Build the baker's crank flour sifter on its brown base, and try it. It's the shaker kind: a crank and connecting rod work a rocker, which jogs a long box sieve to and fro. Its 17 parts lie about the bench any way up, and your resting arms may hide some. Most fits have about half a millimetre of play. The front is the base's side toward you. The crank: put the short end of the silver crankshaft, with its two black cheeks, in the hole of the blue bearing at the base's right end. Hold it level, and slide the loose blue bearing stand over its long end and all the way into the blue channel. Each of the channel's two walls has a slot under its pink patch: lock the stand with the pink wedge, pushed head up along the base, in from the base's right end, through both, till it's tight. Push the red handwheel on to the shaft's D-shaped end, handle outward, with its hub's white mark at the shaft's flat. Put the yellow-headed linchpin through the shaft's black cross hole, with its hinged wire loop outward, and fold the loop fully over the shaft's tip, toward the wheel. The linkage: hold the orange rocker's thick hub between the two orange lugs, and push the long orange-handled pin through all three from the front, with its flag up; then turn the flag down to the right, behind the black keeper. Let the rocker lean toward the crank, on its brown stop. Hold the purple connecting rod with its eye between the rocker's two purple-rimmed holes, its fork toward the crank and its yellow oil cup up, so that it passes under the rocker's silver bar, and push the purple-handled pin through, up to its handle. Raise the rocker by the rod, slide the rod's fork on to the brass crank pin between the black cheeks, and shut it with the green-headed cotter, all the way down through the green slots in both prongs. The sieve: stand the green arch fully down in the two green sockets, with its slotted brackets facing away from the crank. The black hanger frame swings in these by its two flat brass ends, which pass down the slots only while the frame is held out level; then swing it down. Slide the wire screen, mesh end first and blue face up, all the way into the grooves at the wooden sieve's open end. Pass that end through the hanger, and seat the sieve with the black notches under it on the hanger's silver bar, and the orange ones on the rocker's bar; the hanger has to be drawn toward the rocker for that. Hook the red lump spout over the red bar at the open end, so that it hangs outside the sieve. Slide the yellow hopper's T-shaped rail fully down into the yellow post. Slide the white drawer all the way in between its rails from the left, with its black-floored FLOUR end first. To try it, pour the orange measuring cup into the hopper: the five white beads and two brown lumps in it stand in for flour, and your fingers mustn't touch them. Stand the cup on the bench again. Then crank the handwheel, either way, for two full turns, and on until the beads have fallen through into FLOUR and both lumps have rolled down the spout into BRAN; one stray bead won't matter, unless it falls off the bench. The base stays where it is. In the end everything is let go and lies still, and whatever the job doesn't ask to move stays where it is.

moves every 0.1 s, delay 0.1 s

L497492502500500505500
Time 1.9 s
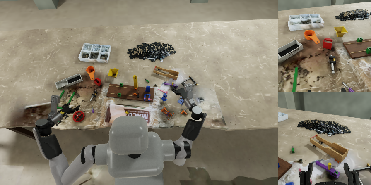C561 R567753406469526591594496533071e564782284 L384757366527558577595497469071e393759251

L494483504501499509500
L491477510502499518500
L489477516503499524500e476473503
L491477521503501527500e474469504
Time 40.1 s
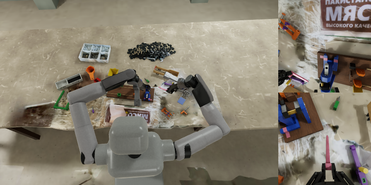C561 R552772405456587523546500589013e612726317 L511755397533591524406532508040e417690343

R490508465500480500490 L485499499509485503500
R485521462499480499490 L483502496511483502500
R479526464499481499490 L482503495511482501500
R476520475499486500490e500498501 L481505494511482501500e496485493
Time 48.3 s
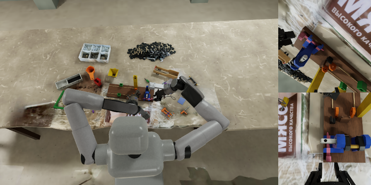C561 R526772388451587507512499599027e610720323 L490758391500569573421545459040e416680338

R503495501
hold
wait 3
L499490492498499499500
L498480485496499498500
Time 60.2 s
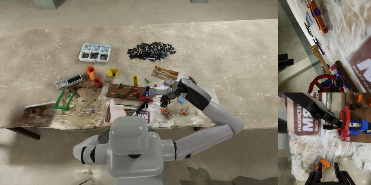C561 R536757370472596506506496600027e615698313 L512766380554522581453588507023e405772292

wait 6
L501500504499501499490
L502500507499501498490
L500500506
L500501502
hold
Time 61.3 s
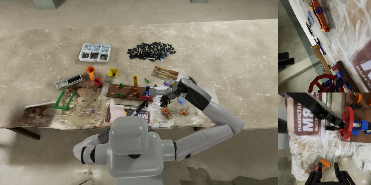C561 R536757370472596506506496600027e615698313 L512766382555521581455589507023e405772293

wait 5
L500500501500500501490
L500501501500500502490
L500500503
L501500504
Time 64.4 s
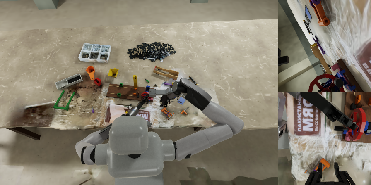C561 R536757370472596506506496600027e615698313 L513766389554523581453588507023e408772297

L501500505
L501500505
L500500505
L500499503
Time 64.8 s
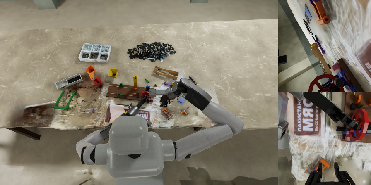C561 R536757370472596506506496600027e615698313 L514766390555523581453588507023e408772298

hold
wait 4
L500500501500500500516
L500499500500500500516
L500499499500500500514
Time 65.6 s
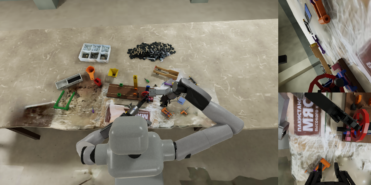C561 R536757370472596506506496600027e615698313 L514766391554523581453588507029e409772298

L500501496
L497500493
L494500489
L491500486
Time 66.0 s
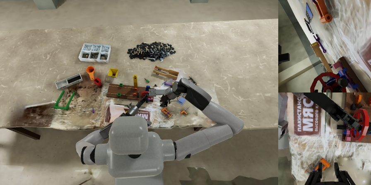C561 R536757370472596506506496600027e615698313 L513765390555522581454588507037e408771298

L490499483
L488499482
L488499481
L493501487
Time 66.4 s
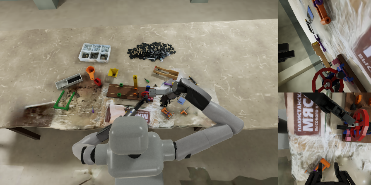C561 R536757370472596506506496600027e615698313 L509763384554522581454588507037e403770294

L498502494
L500503498
L500503498
L500503498
L500503498
L500503498
L500503498
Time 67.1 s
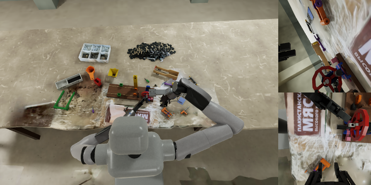C561 R536757370472596506506496600027e615698313 L508763382554522581453588507037e401769292

L500502498
L501501498
hold
hold
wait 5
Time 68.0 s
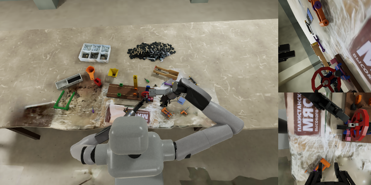C561 R536757370472596506506496600027e615698313 L508763382555523581453588507037e401769292

L494490500497500500500
L489481500494500500500
L482470507491500499500
L478469512487500500500
L474468517485500500500
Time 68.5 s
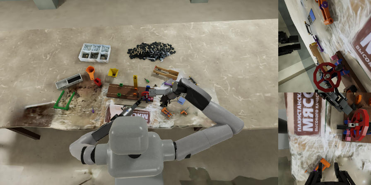C561 R536757370472596506506496600027e615698313 L503758381555534576454588494037e400767296

L474469517483500499500
L473474517482499500500
L474477516482499500500
L473481514479499499500e489468533
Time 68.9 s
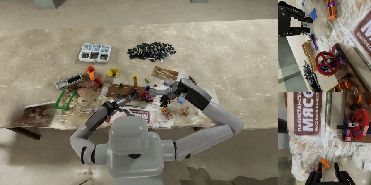C561 R536757370472596506506496600027e615698313 L493750385556554562454583469037e399761308

L471484512476499499500e471447531
L466489511475498501490
L466495507475498502490
L468501501474499502494e471437506
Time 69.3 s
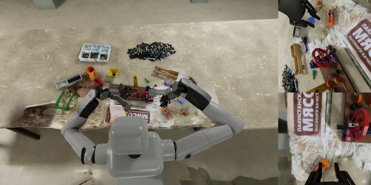C561 R536757370472596506506496600027e615698313 L484747385559572537456567441032e390743318

L468506498473499502500e475437502
L468512494474498502500
L471515490475498502500
L476521484475499501500
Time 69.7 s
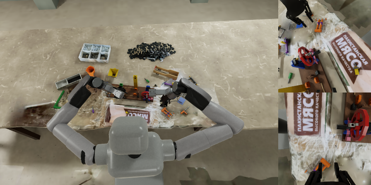C561 R536757370472596506506496600027e615698313 L474751380560580505455539419029e382722319

L477524483477499501500
L482531477478499501500
L486535473479500502500
L494530478486500501500
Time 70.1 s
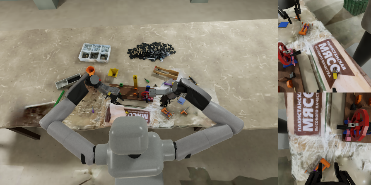C561 R536757370472596506506496600027e615698313 L467761370561576478455510411029e380710318

L500522487494500501500
L503509494
L502503497e501496501
Le501494501
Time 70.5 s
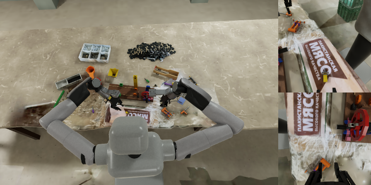C561 R536757370472596506506496600027e615698313 L467769365560574470455501411029e381709319

hold
hold
hold
hold
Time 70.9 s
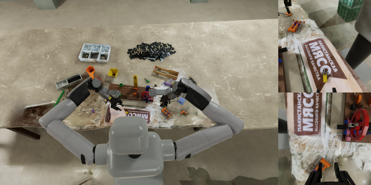C561 R536757370472596506506496600027e615698313 L467769365560574470455501411029e381708319

hold
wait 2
L502502500
L504505499
L506509496
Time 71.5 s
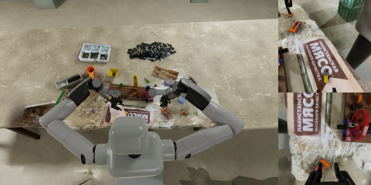C561 R536757370472596506506496600027e615698313 L468769366561574471455501411029e381707319

L506511495e503493504
L507513494500501501500e504492505
L507513494
L508513494
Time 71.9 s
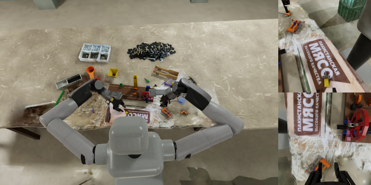C561 R536757370472596506506496600027e615698313 L471773364560574471455502411029e382706320

L508513494499500502500
L508513494499500502489
L508512494500500500489
L505511495500500500493e504495504
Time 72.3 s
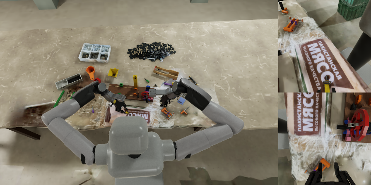C561 R536757370472596506506496600027e615698313 L474778362559575471455501411022e383706322

L504509495e504493505
L502504498
hold
L500501500500500500492
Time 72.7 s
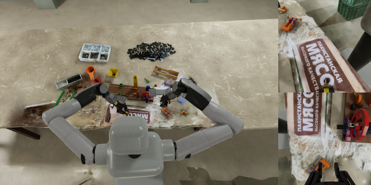C561 R536757370472596506506496600027e615698313 L476780361559575471455501411019e384705323

L500501500500500500492
L500501500500500500484
L500501500500500500488
L500501500500500500490
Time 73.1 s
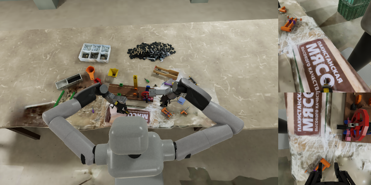C561 R536757370472596506506496600027e615698313 L476780361559575471455501411011e384705323

L500501500499500500490
L499501500499500500490
hold
hold
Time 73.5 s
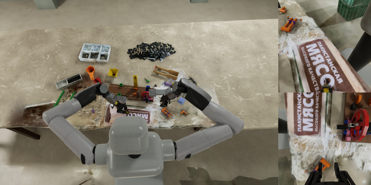C561 R536757370472596506506496600027e615698313 L476780361560575470454501411011e384705323

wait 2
L499493500
L500486500
L501479501
L501477501
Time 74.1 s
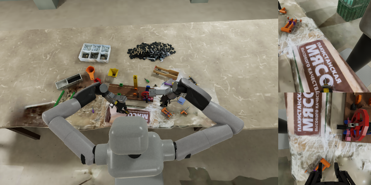C561 R536757370472596506506496600027e615698313 L476778361559575469455500411011e384704323

L501479502
L501482502
L501489501e500490499
L501495500e501492499
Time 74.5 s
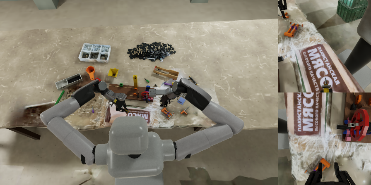C561 R536757370472596506506496600027e615698313 L476771361559575470455500411011e384702322

hold
L501498500
L501498500
L501498500
L501498500
L501498500
L501498500
L501498500
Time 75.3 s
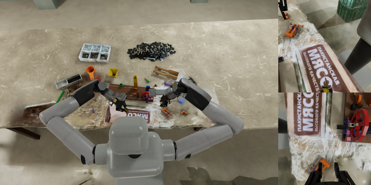C561 R536757370472596506506496600027e615698313 L476770361559575470455500411011e384700322

hold
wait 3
R501499505501501504500 L502492502502501501490
R503498509502502507500 L504483503504503502490
R505505518503504514500 L510476508512508505490
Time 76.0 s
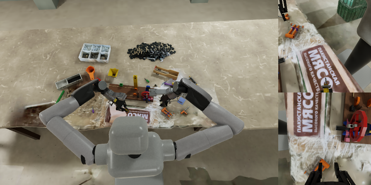C561 R536757371469595507506495600027e615699312 L476768361558576471454501411011e384699322

R504513525503505520500 L515474512519511508490
R507523529503507524500 L521474514523514509490
R508528531503508525500 L522478515525515510490
R509530527502508522500 L522482515525516511490e527465509
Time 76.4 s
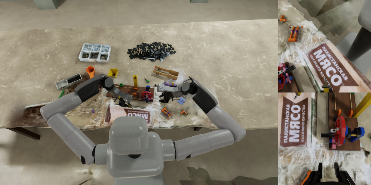C561 R535761382442580515513491599027e618706306 L482759367545588484439517422011e390690325

R509528524502507520500 L522483514524516511490e528465507
R507523517501505515500 L521487515524515511490
R507520512500504509500 L522488514525515511490
R502510506500501504500 L522490513525516511490
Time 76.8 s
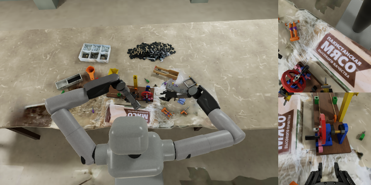C561 R537769391425562523523493597027e619709305 L490753374528595509421529446011e401678329

R501505501 L522491513524516511490
R500501500 L522493514523515511490
L522495514524515511490
L522498514524515511490
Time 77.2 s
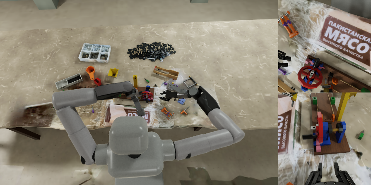C561 R538771392424560523524493597027e619710306 L499749381518591537407528475011e412670330

L522500513523515511490
L521506512522514510490
L520510511521513510490
L514517506514509508490
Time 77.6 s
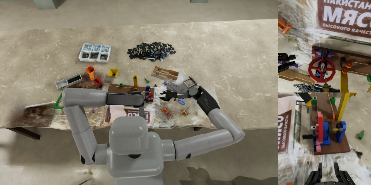C561 R538771392424560523524494597027e619710306 L508749387515577562402517503011e424665331

L509519503508506505490e517510511
L503513502503502502490e505511510
L500508498
hold
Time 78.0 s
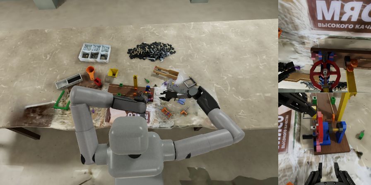C561 R538771392424560523524494597027e619710306 L511754389515571569401510511011e431666334

hold
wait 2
L501505499502501500490
L502508498503501500490
L500508498
